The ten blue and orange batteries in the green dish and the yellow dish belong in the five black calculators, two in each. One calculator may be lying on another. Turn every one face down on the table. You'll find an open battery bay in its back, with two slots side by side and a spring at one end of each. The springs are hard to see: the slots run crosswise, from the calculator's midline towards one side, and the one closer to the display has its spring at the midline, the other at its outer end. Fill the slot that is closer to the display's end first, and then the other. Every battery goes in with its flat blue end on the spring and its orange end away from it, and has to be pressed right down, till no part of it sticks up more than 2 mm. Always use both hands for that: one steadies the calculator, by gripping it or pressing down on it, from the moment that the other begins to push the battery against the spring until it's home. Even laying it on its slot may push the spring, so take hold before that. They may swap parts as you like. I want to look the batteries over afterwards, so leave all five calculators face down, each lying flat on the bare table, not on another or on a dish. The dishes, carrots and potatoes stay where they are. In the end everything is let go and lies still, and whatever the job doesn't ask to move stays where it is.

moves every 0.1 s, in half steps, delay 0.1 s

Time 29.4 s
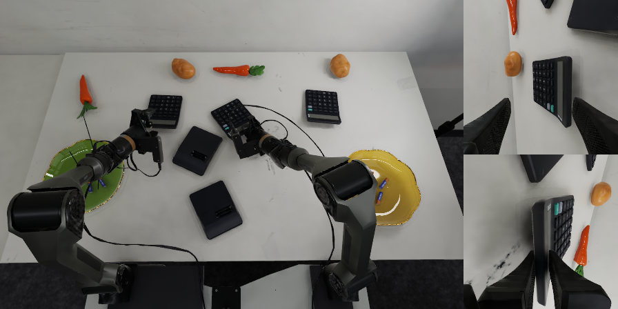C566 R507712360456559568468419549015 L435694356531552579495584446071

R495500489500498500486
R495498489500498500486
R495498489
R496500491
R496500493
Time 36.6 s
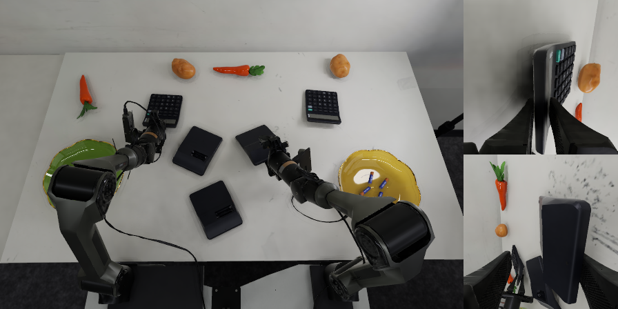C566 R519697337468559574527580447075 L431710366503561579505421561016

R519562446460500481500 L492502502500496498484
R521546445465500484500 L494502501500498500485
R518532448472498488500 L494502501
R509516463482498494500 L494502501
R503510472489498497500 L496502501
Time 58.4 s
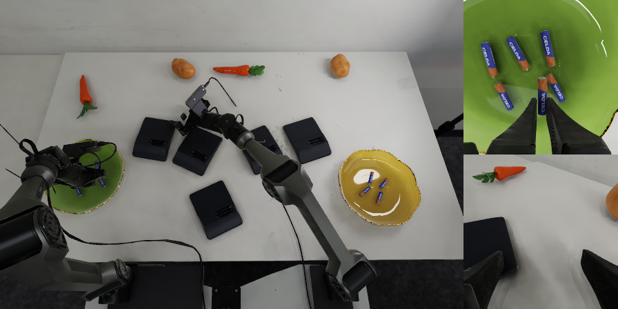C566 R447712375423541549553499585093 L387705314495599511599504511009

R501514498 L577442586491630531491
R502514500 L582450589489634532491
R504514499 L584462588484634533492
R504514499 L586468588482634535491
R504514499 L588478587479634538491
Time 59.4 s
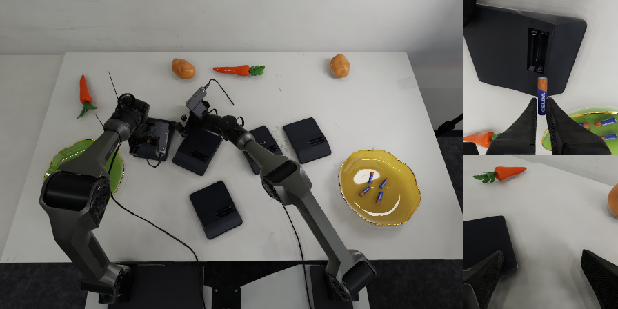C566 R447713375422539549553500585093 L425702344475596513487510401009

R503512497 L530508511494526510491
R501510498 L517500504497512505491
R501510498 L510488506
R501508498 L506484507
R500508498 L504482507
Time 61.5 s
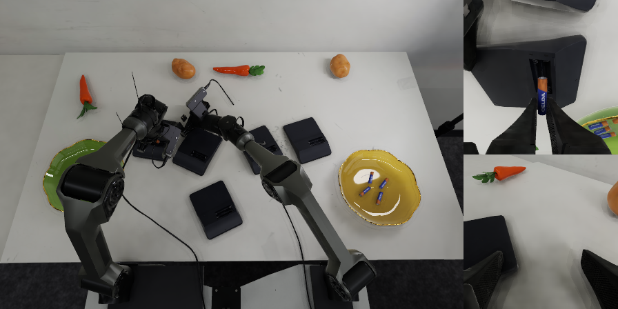C566 R447713375423540549554500584093 L430705345471595513470504405009

R500504500 L508528492
R500504498 L506532490
R500504500 L505528495
R502504500 L503524495
L509520494
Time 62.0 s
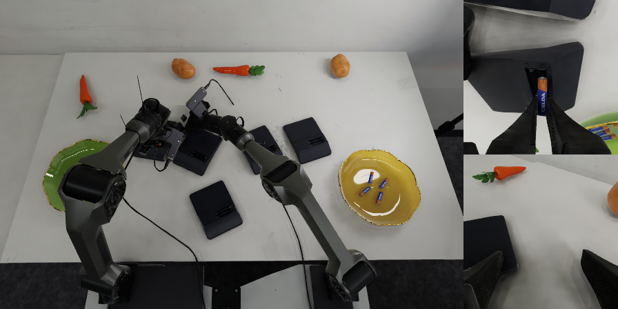C566 R447713375423540549554500584093 L431707344470594514469504405009

R500504500 L513520493
R500504500 L519518493
L521518493
L515518492
L509516496
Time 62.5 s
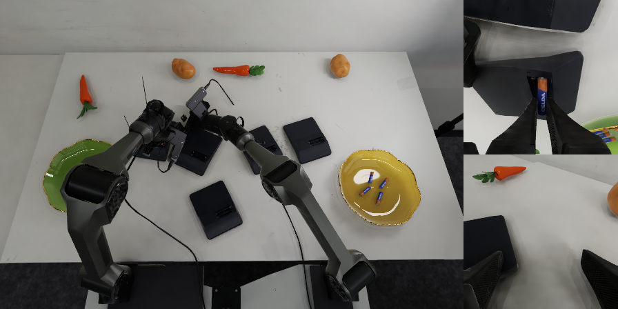C566 R447713375423540549554500584093 L434707344470594515469505405009

R502504500 L509518496
R502504500 L509518496
R500504500 L507518496498498499514
R502504500 L509518496498498499506
L507516496
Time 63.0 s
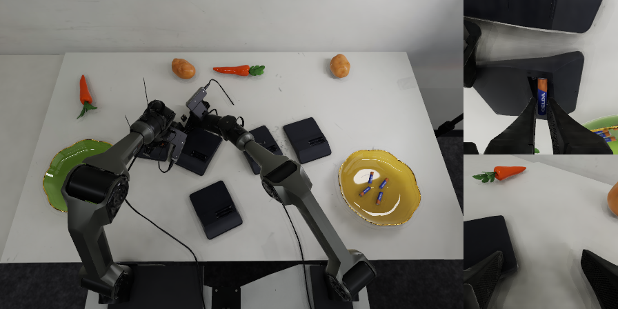C566 R447713375423540549554499584093 L434708343469594515469505405015

R500504500 L501508498
R500504500 L500504498
L497504497
L498504499
L499492496
L499482496
L497470497
L500460498
L498462499
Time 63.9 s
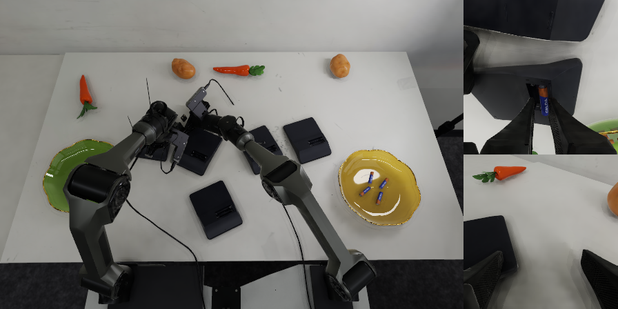C566 R447713375423540549553499584093 L435708343470594513470504405015

L497466503
R500504500 L497474505
L497478505
L498478507
L498478507
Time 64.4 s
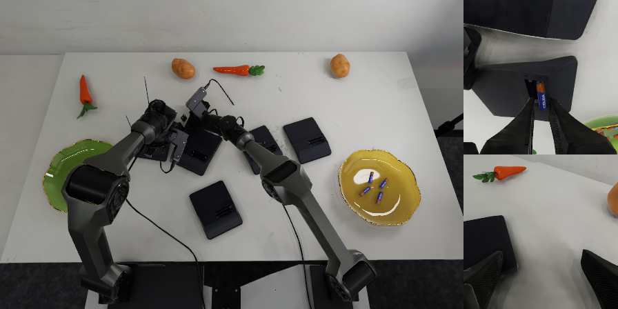C566 R447713375423540549553499585093 L435706342470595513471503404015

L497482505
L497488503
L498494500
hold
hold
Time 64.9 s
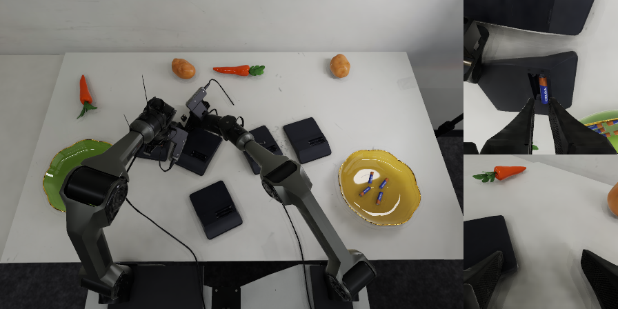C566 R447713375423540549553499585093 L435704343470594514470504405015

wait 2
L497504503498498490495
L495506503495494481495
L491512506491490465494
L490516509488486452500
L494524508488488453493
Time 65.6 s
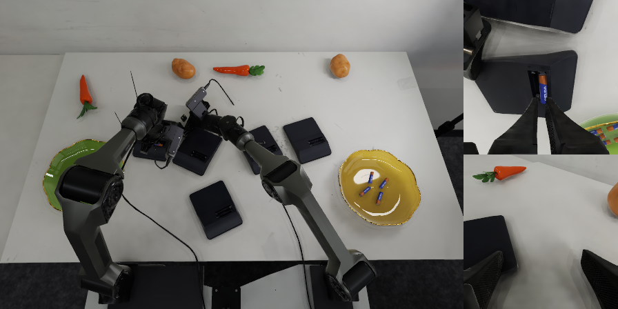C566 R447713375423540549553499585093 L434704343481598510474504404006

L497530505490490461500
L503538497492494477500
L511540495495498489500
L511544493
L508550490
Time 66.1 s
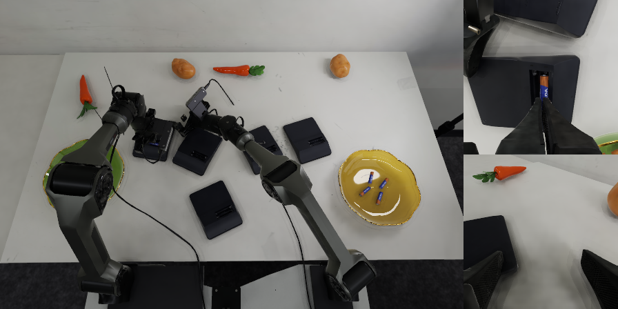C566 R447713375423540549553499585093 L433707344500600504481504402000

L507548488
L508548484
L508546484
L508544484494500500500
L508544484494500500500
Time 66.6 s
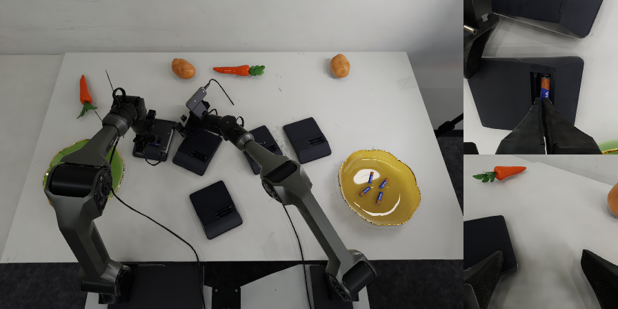C566 R447713375423540549553499585093 L433708344500600506481506402000

L505538486494500500500
L505536486494498500500
L505534486494498500500
L505536486494500500500
L505536486494500500500
L505528488494500500500
L504522491494498500500
L503508495494498500514
L502492500494500500505
L499468502496494499505
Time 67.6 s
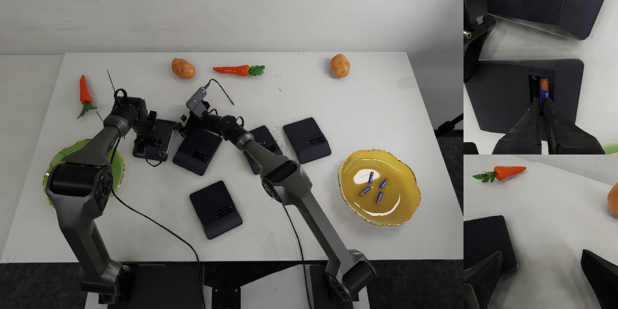C566 R447713375423540549553499585093 L433709344500600506481506402005

L494448500498486499500
L478432485503458495515
L462422472509432494512
L443434453510394489513
L430454433509370487508
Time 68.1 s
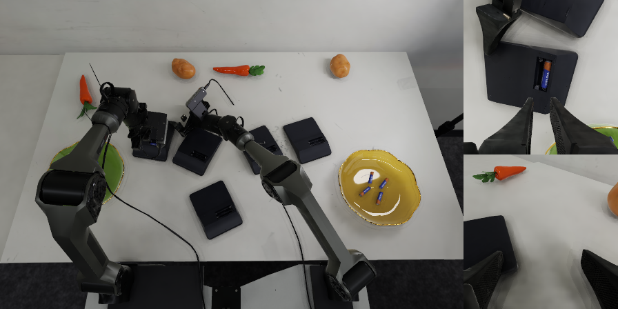C566 R447713375423540549553499585093 L430696343500600510503510401020

L423480422508356484511
L421496423508350484508
L418512430510348483511
L418522430508348484508
L418534430506350484511
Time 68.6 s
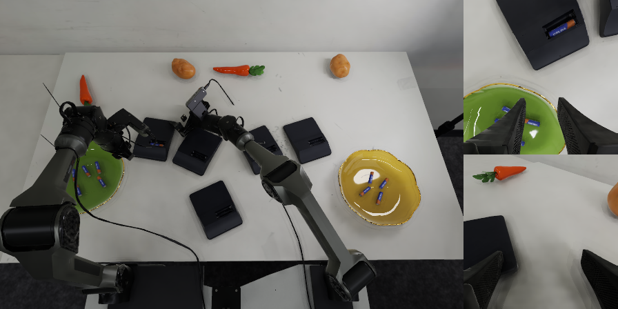C566 R447713375423540549553499585093 L413690330498599513585509449037

L418542428504350484508
L423552433503358487510
L430556435499366488506
L446548450498398492505
L462540462499424494500
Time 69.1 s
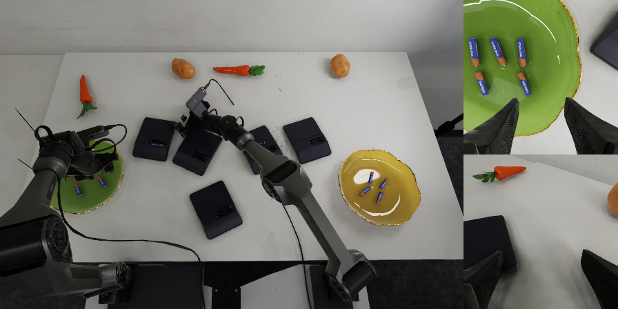C566 R447713375423540549553499585093 L395698316495599510590500543052

L479526481500458498500
L490518492500480500500
L495514497500492500500
L495514497
L497514497
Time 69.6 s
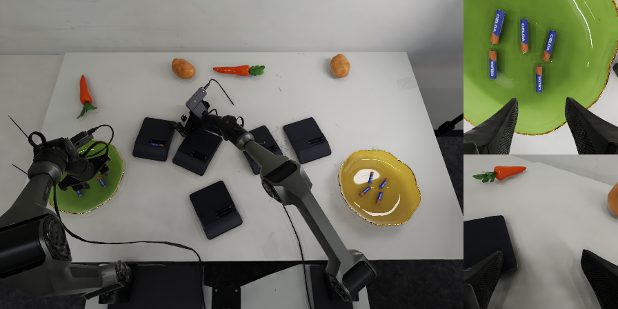C566 R447713375423540549553499585093 L391700313494599508577499563054

L498512499
L498508499
hold
hold
hold
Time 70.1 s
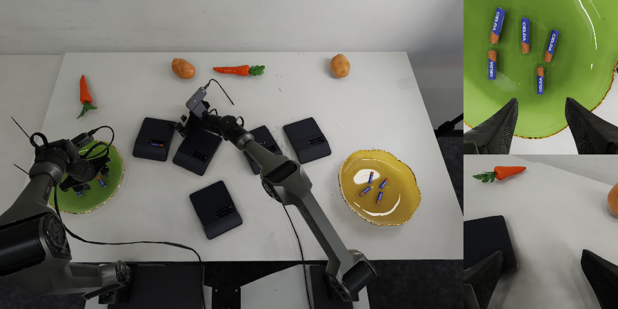C566 R447713375423540549553499585093 L391702313494600508577499564054

hold
L500506500500500502493
L500512500500500502493
L498524500500500502480
L499534502500500502483
L499542502502500500483
L499544502502500500491
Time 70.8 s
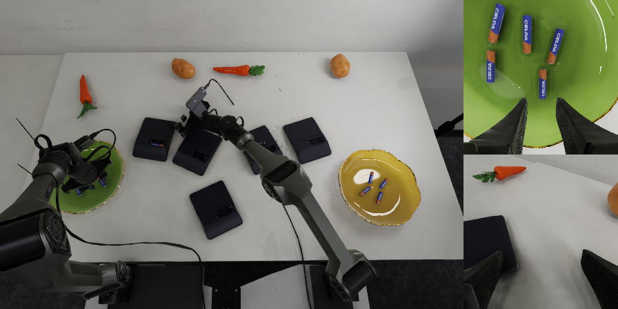C566 R447713375423540549553499585093 L390706312493599508576500565030

L499540502502500500495
L501536504
L501526504
L501518504
L500508502
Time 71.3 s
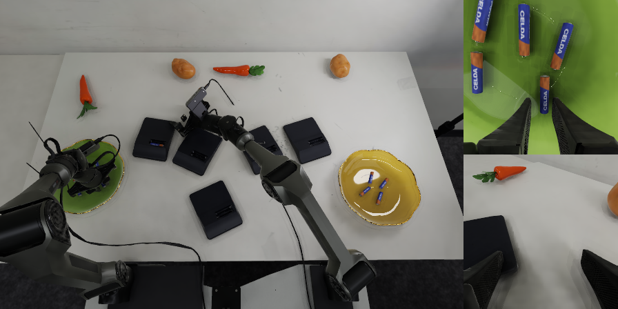C566 R447713375423540549553499585093 L390714312493599508576500565023

hold
L502502501500502500491
L502502501500502500491
L502502501500502500495
L504502501
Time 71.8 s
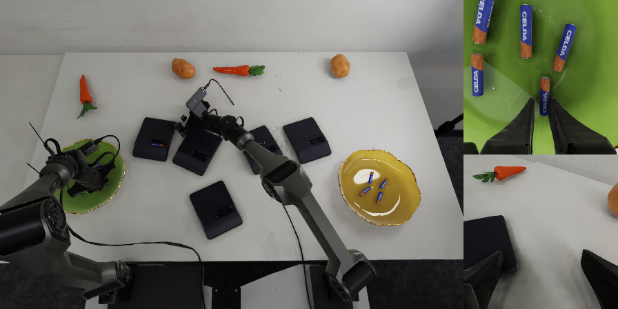C566 R447713375423540549553499585093 L389714312493599508576500565015

L504502501
L504502501
L504502501500502500486
L502502501500500500486
L502502500500500500491
L502502500500500500492
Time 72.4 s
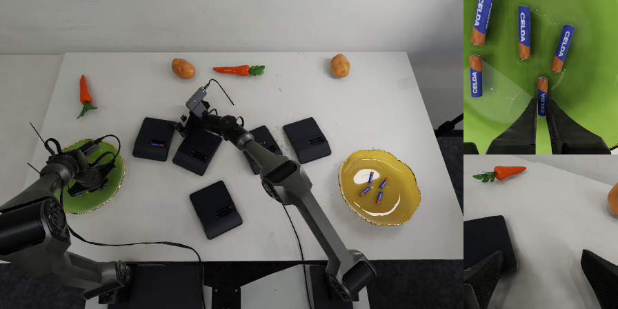C566 R447713375423540549553499585093 L389714313492599509576500564009

L501502498500500500492
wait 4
L501490498
L501480498
L506456507501496498491
L510432516503492495491
L528414545508478490491
L545408571513466484491
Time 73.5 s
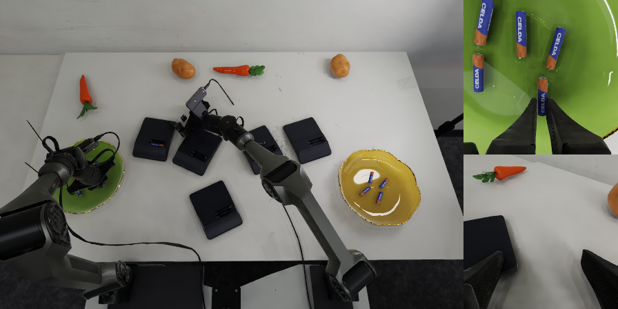C566 R447713375423540549553499585093 L391710314493599509576499565009

L573418593513452476491
L592428605511444468491
L613448604503440462491
L624460599498440459491
L633476588489442457491
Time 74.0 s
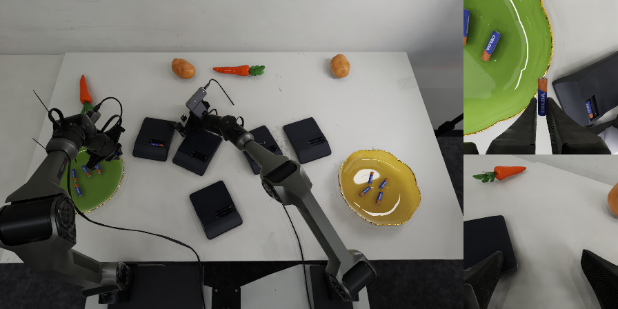C566 R447713375423540549553499585093 L406698334506598517549483585009

L639484578483444457491
L627500561476450461491
L613510548475456465491
L574516531479470474491
L542518518483480484491
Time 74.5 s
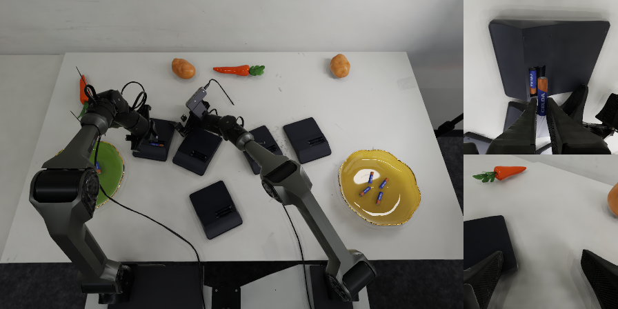C566 R447713375423540549553499585093 L433702348527596509510488599009

L513510509491488490491
L497502505497494495491
L493490504
L493486504
L494486501
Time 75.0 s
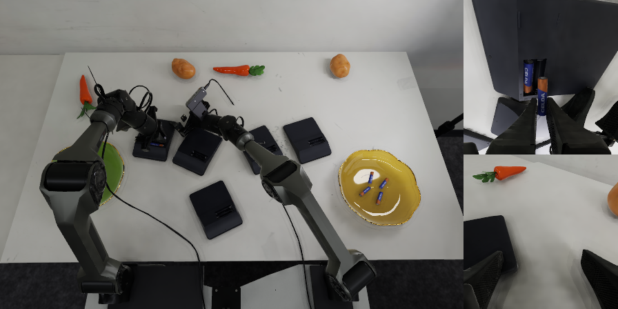C566 R447713375423540549553499585093 L435706348530595506506491599009

L494486501
L495486503
L494486501
L495486503
L499488502
L500490502
L502492500
L500494500
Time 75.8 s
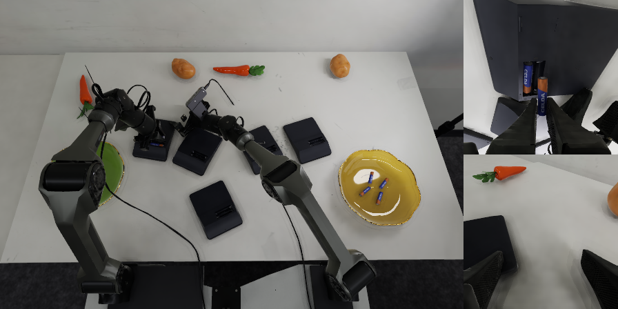C566 R447713375423540549553499585093 L434705348531595506505492599009

L500494500
hold
hold
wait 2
L498504500503496495491
L494508501504490491491
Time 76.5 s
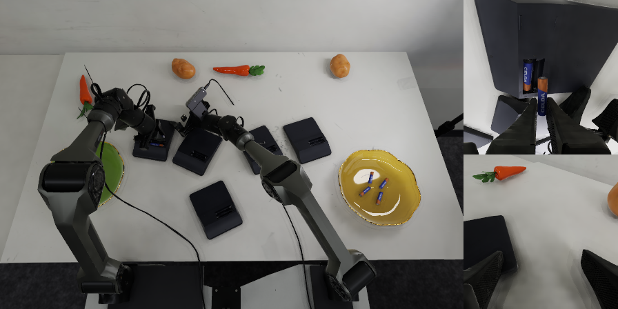C566 R447713375423540549553499585093 L434704348531595507505491599009

L492514502507486486491
L490522500510484481491
L490528500509488487491
L491530498506492492491
L494524500
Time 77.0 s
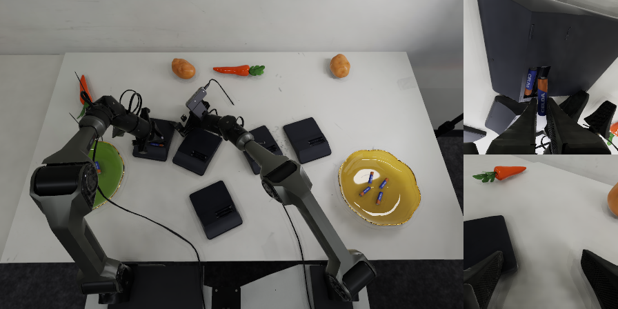C566 R447713375423540549553499585093 L433707348540591513495487599009

L497520497
L493516498
L485514498
L479514499
L477514500
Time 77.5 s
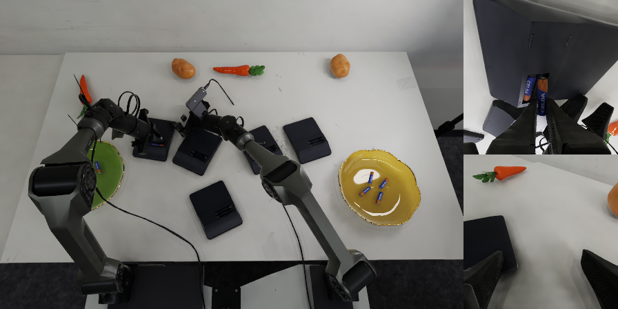C566 R447713375423540549553499585093 L431708348540590515494486599009

L484514500
L490514500
L490514500
L490514500
L490514500499502502514
L492514500499500502506
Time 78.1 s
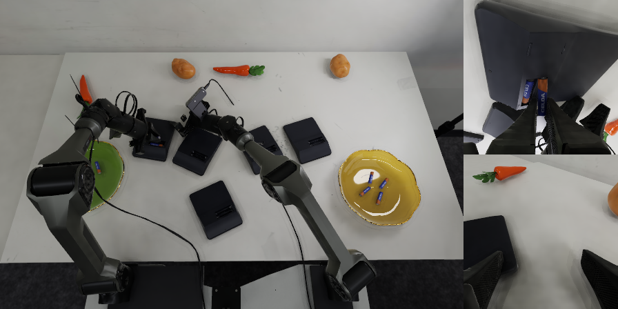C566 R447713374422540549553499585093 L430708349541590516494485599011

L493512498
L500504498
L503502497
L503502497
hold
L501490496
L501478496
L500468494
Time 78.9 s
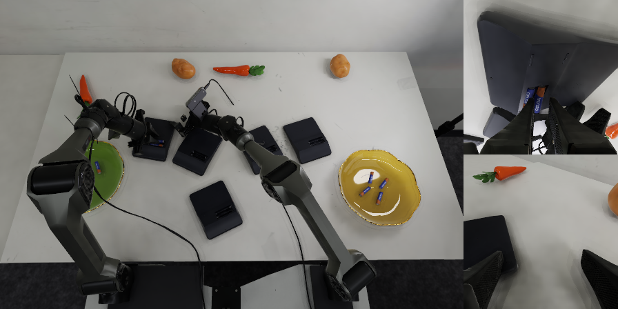C566 R447713374422540549553499585093 L428709348540590515494486599015

L499458496
L503462497
L504472499
L504480501
L502484501
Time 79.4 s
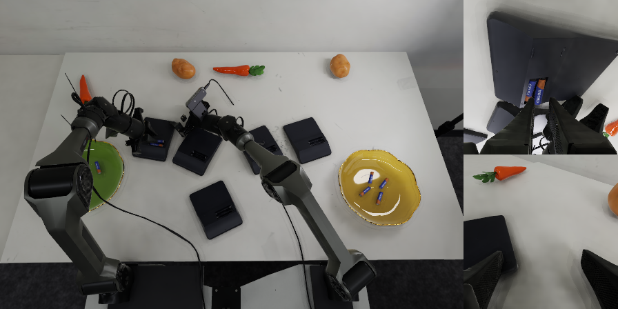C566 R447713374422540549553499585093 L428706348539591515495486599015

L504484501
L504484501
L502486501
L502490501
L502496501
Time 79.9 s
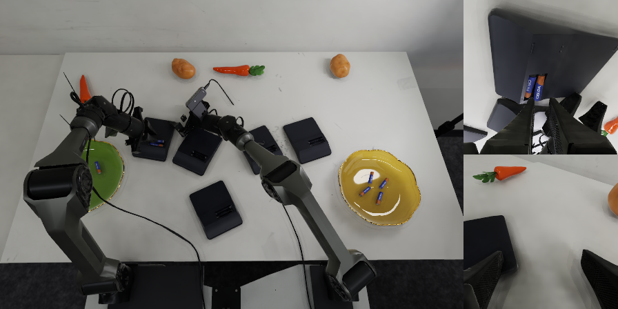C566 R447713374422540549553499585093 L428704348539591515495486599015

hold
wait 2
L502502501500504508500
L504504501498508517500
L507510502498514533493
L511516501495520545493
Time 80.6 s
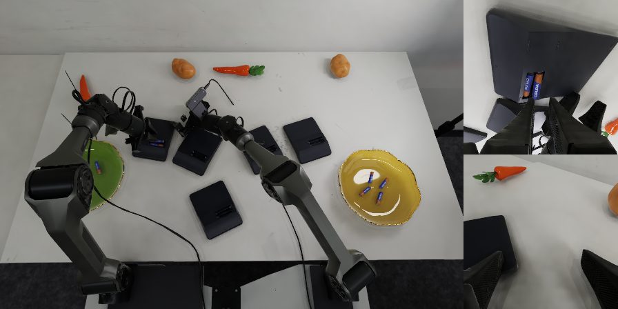C566 R447713374422540549553499585093 L428703348535592515497485599013

L511522501494522551495
L509526502493524553500
L503532497494518543496
L499536496494512533500
L493538496497506519500
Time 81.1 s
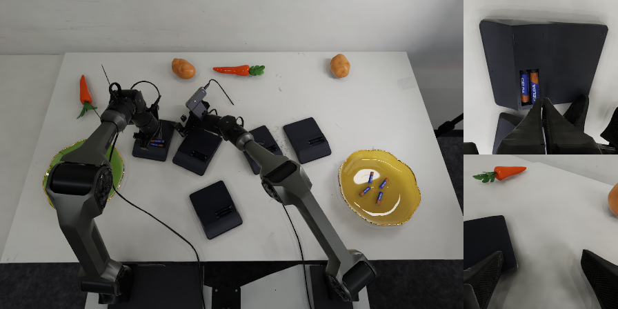C566 R447713374422540549553499585093 L431705349505599509516490598000

L489540497499504511500
L488542495
L491546490
L491544490
L493546487
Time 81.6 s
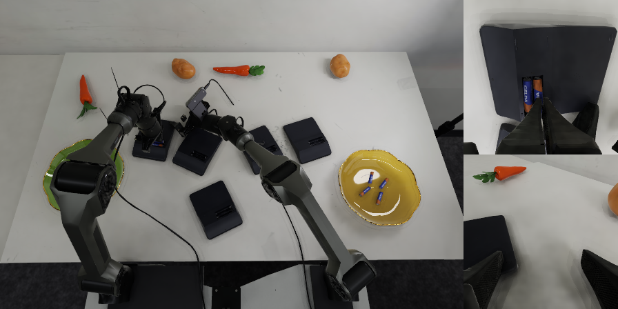C566 R447713374422540549553499585093 L430708349502600509517491598000

L493542489
L494534491
L496534491494502501500
L496534491494502501500
L496534491495502503500
L496534491495502503500
L496534491494502501500
L494534491494502501500
R502498500 L496528493495502503500
R500492500 L498522492495502503500
R502476500 L500506498494502501514
R506460499 L500490502494502501505
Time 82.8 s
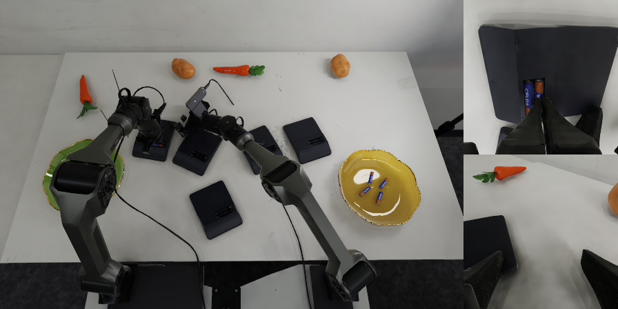C566 R447713374423540549554500584093 L430709349502599510517490598003

R522444507501504496500 L495468503497506503505
R539430515502510493500 L490450502497508503500
R570430540507522488500 L459442492499518504516
R598430568511534485500 L429436481501528506513
R628426598521546486500 L387448462500542510515
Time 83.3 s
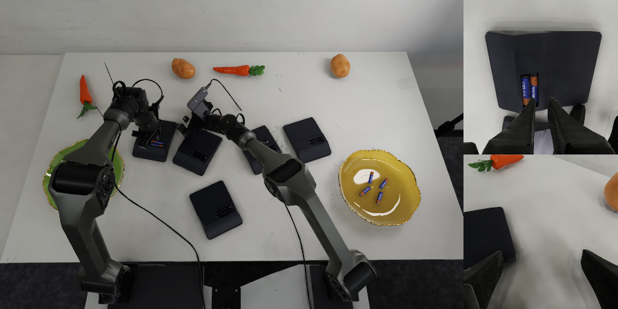C566 R452713374428548550555495583093 L428701349502600509521491597016

R645416616529552491500 L361466448499552511509
R671402622540558488500 L347492433493558512514
R692398623546562484500 L342506428490560511510
R676394602544554487500 L344520428490558509513
R650390582541546490500 L346530427489558507509
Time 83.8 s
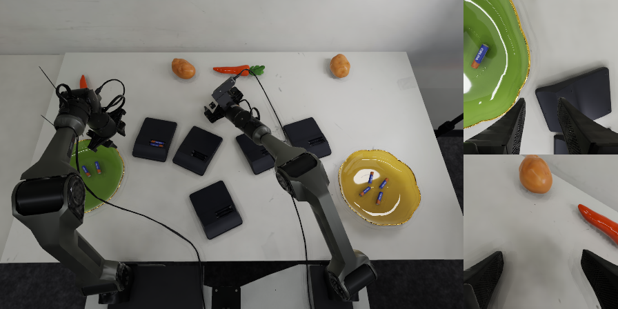C566 R483712393459549577575471559093 L400694341500600508552493585038

R628372565545534499500 L359540432488552503512
R619354557554528503500 L372546435488548501508
R573334537560504518500 L407546449487538499506
R530322519565480527500 L434544461487530497500
R469342477547450540500 L467532477491518498500
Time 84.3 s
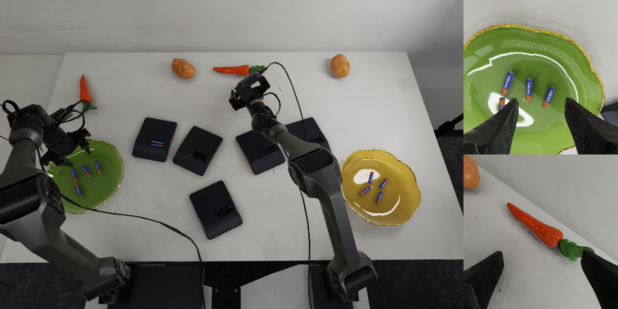C566 R505702403474528592579452537093 L374700329501600502574498567053

R428366444532428544500 L485520489496512499500
R411412409504416540500 L495512495498506500500
R410446389485414533500 L498510499
R432480375465420523500 L498510499
R448500369454428514500 L498510499
